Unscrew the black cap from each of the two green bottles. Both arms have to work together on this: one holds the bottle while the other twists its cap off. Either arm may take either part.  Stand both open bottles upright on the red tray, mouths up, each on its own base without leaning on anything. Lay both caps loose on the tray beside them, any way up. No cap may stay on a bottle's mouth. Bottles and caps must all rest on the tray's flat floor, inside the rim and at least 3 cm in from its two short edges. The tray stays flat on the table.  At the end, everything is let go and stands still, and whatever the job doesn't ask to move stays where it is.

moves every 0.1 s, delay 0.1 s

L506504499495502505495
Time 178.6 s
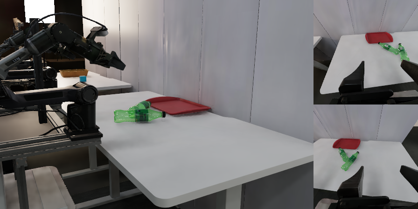C512 R464523513570551550558500419100 L390522639578552536542500409099

L512507498490505510495
L526514495482506520492
L536518493477506527494
L545522493476503531492
L551524490476500531494
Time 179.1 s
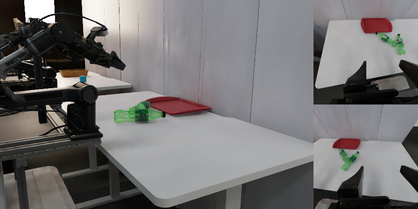C512 R464523513570551550558500419100 L398528638562576518537492407088

L559526488479494529500
L565528489483489528500
L570530490488484523500
L572531491492482520500
L573533491495480515500
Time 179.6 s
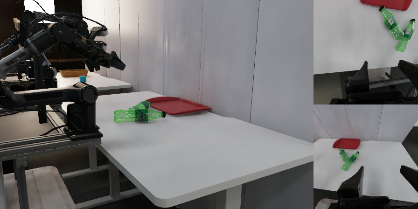C512 R464523513570551550558500419100 L422541633522598497553485416084

L573531491497478512500
L572532490498477508500
L572533490499476506500
L570535490499476503500
L569536490500475502500
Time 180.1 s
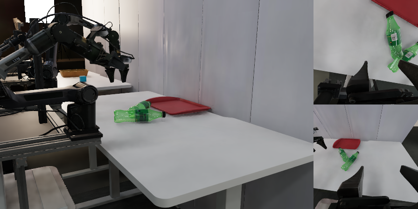C512 R464523513570551550558500419100 L452555630506600497578493438084

L566536490500476500500
L565535490500476498500
L549527492500481497500
L535520494500486497500
L519510496500493498500
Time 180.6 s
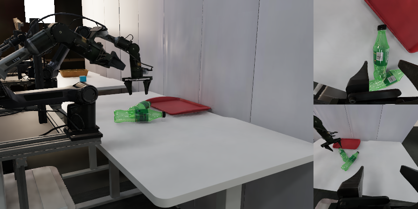C512 R464523513570551550558500419100 L477571626507600499594493467084

L510503498500497499500
L505500498
L504499498
L502500498
L502500498
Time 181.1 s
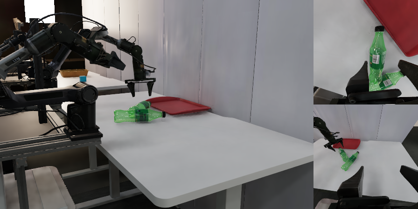C512 R464523513570551550558500419100 L480572626508600499595492470084

L501500498
hold
hold
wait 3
L501516499500501502500
L501530498500502503500
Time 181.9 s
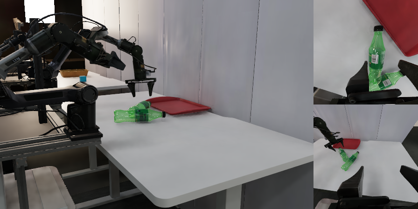C512 R464523513570551550558500419100 L480572626509600499595492470084

L501545498500502505500
L502552499500502505500
L504541499500501503500
L505528499500501502500
L505513500500501500480
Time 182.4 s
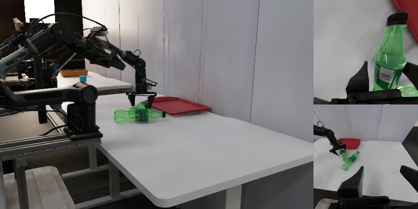C512 R464523513570551550558500419100 L479590625499600499595500470084

L504504500500501499480
L503500500500501499460
L503500500500501498460
L502500500500501499460
L502500500500501499460
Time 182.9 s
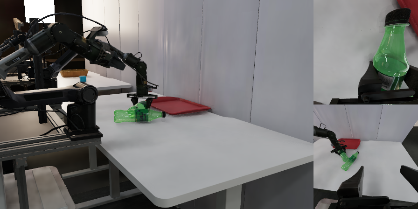C512 R464523513570551550558500419100 L480592625499600499595501470059

L502500500500501499460
R502500507501499507492 L502496500500502498490
R505500514501498513492 L501492500500503497490
R511497533504499527488 L501482500501506493490
R516494548506501537492 L501473500501509490490
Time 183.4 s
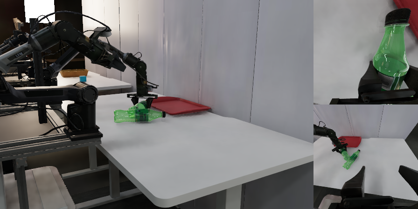C512 R465524516563559551559506420090 L480592625501600499594499467058

R518494546507505537488 L504463501502514486490
R516492545507508528491 L505471500502511489490
R519492553507513530500 L505469500503513487490
R526490566508520532500 L505467501505518483490
R532489574509524533500 L507462501507523478490
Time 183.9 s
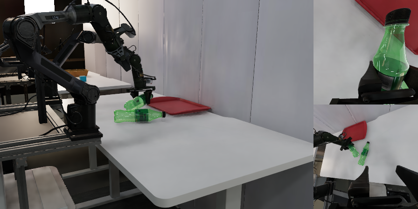C512 R471522538529581551537540416076 L481580626519598501585484449058

R529491572510525531500 L511462502509527474490
R526492569510524528500 L513463502511528473490
R523493563509522525500 L514467503514527473490
R522492559509521522500 L514469505516526473490
R520493554508519520500 L514472505517524473490
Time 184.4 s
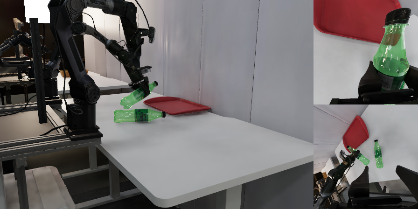C512 R481521564514584552493553415076 L485570626548588501553472420058

R519494552508518518500 L514473506519524473490
R517497550507517517500 L514474507521522473490
R516498548506516517500 L514474508522520473490
R515501547506516517500 L514474507522519473490
R514503546506516517500 L514475506524518473490
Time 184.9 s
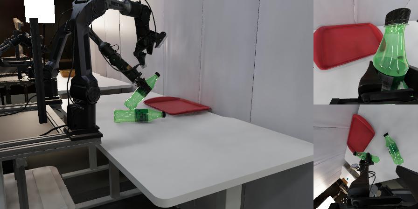C512 R488520585506583556459553426076 L490564627575566500512487402058

R512506544505515517500 L513476506527516473490
R511508543504515517500 L513479507528514473490
R509511541504514516500 L512485508529511474490
R507513540503514516500 L511487509529508474490
R506516537502513516500 L510488509529505475490
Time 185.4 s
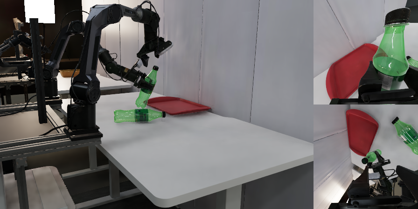C512 R494525604499580559431542442076 L496557627594533497487530406058

R505517536502512515500 L509488509528503475490
R503514527502509512500 L506490510522501480490
R501510519501507508500 L504491509516499484490
R500503511501504504500 L502492509508498490490
R501498507502502502500 L502492508503498494490
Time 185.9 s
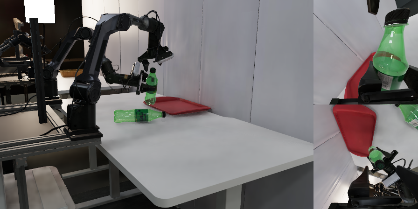C512 R495532614494580560418530451076 L498556628599510497491560421058

R501497504 L502492508500497497490
R502497503 L502493508499497497490
R502498503 L502493508499497498490
R502498502 L501493508499498498490
R502498502 L501494507499498498490
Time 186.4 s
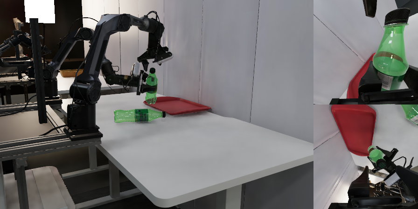C512 R494532614494579561418530452076 L498556628600510498492561421058

R502498501 L501494505
L501495502
L501496500
L501497500
L500498499
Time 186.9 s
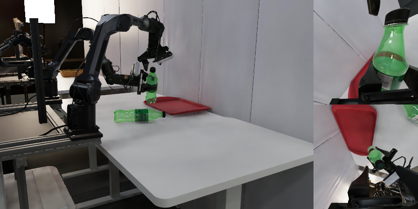C512 R495531615494579561418531452076 L499555630600508500495561421058

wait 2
R500504503500500500486
R501509506500501501486
R501511507500501501484
R501510507500501501489
R500506505500501501487
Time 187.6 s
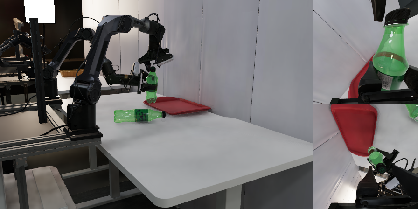C512 R495534616494579561417530453055 L499554630600508500495560420058

R499502503500500501491
R498500502
R498499501
R497500500
R497501500
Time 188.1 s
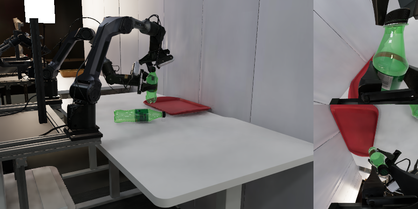C512 R496535617494579562417530453044 L499554630600508500495560420058

R497501500
R497501500
R498501499500500501460
R498500499500500501460
R500500499500500500472
R501500499500501500473
R501500499500501500473
R501500499500501500473
R500500500500492493490
R501500500501483486490
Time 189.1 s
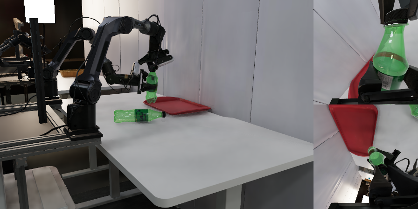C512 R495535617493579561417530453027 L499554630600508500495560420058

R501500500502467472490
R500500500502453461490
R500499499503444454490
R500499498503439450490
R500499497503436448490
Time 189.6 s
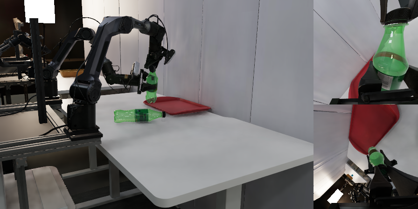C512 R495535617493578562466556425027 L499554630600508500495561421058

R500498497503436447490
R500498497503438448490
R500497497503439449490 L500500502
R500499497502439450490 L500500502
R501500497502439450490 L500500502
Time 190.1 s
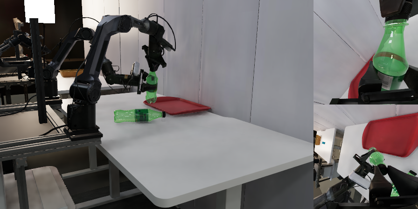C512 R495534616493579561571547447027 L499554630600508500495561421058

R501500497502439450490 L501499502
R501500496502439450490 L501499502
R501499495502443453490 L500499502
R501498494502447456490 L500499502
R502493490501466472490
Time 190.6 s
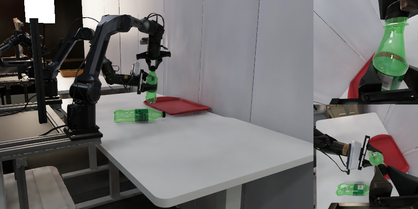C512 R494534615493579561595487527027 L498555630600508500495560420058

R503489487500483486490
R504488487500495496490
R503489488
R501492492
R500496495
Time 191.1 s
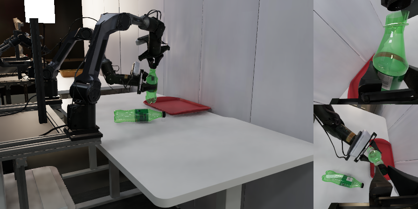C512 R496530612494579561584470546027 L499554630600508500495560420058

R500498496
R500498497
R500498497
R500498497
R500498498
R500498498
hold
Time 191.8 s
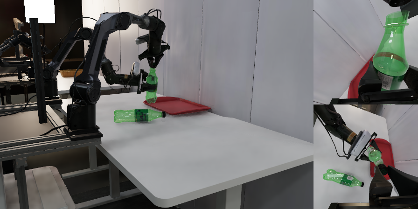C512 R496530611494579561583470547027 L499554630600508500495560420058

hold
hold
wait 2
R503503501499505501490 L507496509496498499490
R506506501498510503490 L514492518493497499490
R515516505497523507490 L530486538485493497490
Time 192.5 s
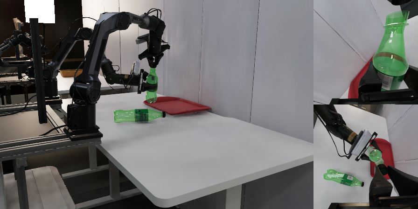C512 R496530611494579560584472546027 L500553631600507501497559420058

R524525509497533509490 L541484552479491497490
R535541519498541511490 L546488560474490497490
R540555526499543512490 L547494561472491498490
R544562533501541511490 L541503553473492498490
R545561538504537509490 L535508544475494498490
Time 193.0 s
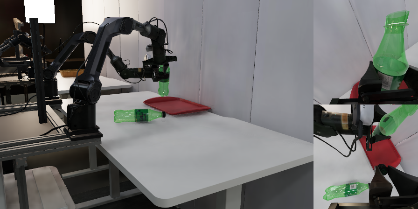C512 R508547616512584553599489496027 L518543657599498516516530406058

R543561539506532506490 L530515536478495498490
R540563538507528505490 L528519532480496498490
R533565532506522504490 L524526528484497499490
R526567527505518503490 L521532526486497500490
R517552519503511501490 L514532518490498501490
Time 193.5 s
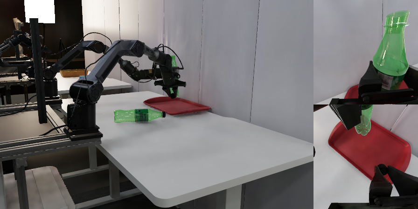C512 R522574628523584550592499460027 L529546669597496522523507403058

R510537512502506500490 L509529511494499502490
R505516509 L505520505497499503490
R504502508502501497490 L503512501498500502490
R504495507502500497490 L502508499
R503495507502500497490 L501507499
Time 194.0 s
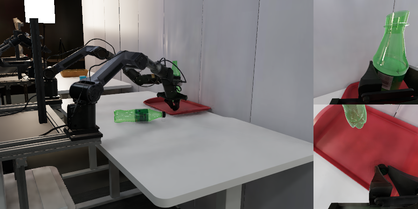C512 R524587630524585548588501452027 L531553674597497525525502403058

R502497506502500497490 L501508499
R501499505 L501508499
R501500505 L501507499
R500500503 L501505499
R500500502 L501502499
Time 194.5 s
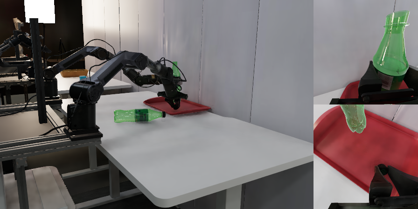C512 R525587631526583549588500452027 L531554674597498525525501403058

R500499502
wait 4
R500503500 L500504499
R500508500 L500509499500500501490
R500510500 L500511499
R500512499 L500512499
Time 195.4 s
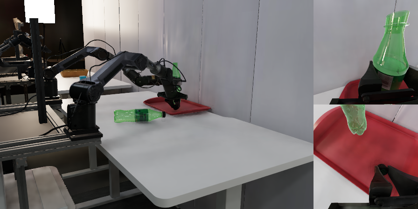C512 R525588632527583550588500452027 L531557674597500525525501403058

R500510499 L501508499500500501490
R500507498 L500505499
R500504498499500501517 L500505499500500501534
R500504498499499501517 L500504499500500501534
R500503498499499501513 L499504499500500501528
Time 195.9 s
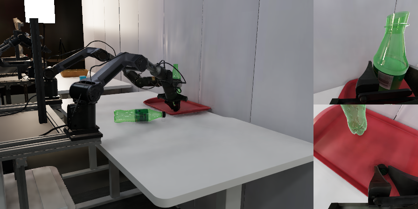C512 R525589632527583550588500452036 L532558674597500525525501403074

R499501497 L499504499500500501508
R499493496 L491503497499500504500
R497487493 L483502495499500507500
R492469485500504504500 L463496490501500517500
R488452479500507506500 L446487486504500524500
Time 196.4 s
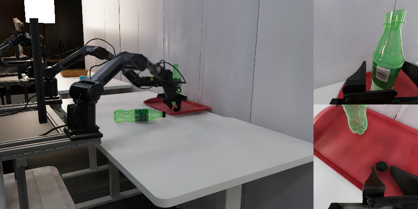C512 R524588631526583549588500453043 L528559673597506525525501403091

R481444472501514511500 L436479482512502532500
R475444467501518515500 L433474480518505537500
R465461459497522519514 L435469477521510538495
R458477453494524522514 L437466475522515537495
R451494448490525523520 L447471483519513531492
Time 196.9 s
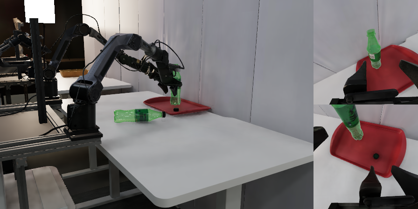C512 R516566620523586545574514435053 L503546664587543523511527404088

R465502462491517516514 L459477482515516524494
R464506461490517516506 L458474478514522524500
R459511455487520517514 L454466471512529525494
R451514446484525520514 L450458469512533525494
R449518445481526518506 L448461472511537523500
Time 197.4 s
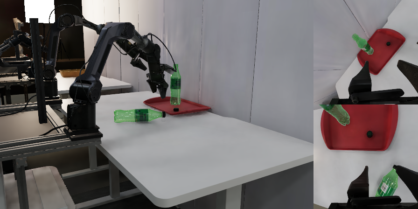C512 R500566603511595528547519414080 L486532654572569510469545416078

R450520445480526517500 L448467473509538523500
R461516456483520512500 L457477479506532518500
R471512466486515509500 L467485484503524513500
R484506479491508505500 L480493491501513507500
R491502486494503502500 L490497495499506504500
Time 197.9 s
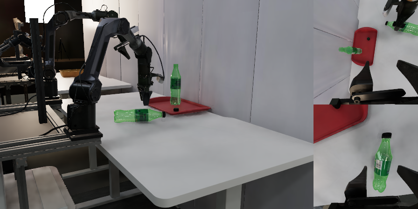C512 R484572588499600506517506402083 L470520645553584490427540444076

R494500490496501501500 L495498499
R495500491497500501500 L496499500
R496500491497500501500 L497500500
R497500491497500501500 L497501499
R497500493 L497501499
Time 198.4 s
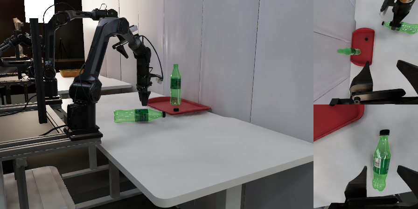C512 R483572586499600504516504401083 L469519645551585488425538447076

R498500495
R499500498
hold
hold
hold
